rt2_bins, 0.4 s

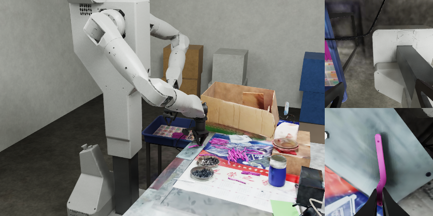R 450 54 24, 2 -1 -100, -64 77 -2, 7. L 224 201 72, -2 0 -100, -1 -100 0, 89. Base. Camera 882 -1674 888, -34 88 -34, 93 36 0

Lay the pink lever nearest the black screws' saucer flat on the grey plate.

0 130 127 122 127 127 127 255 128 128 128 128 128 128 3 128 128 128
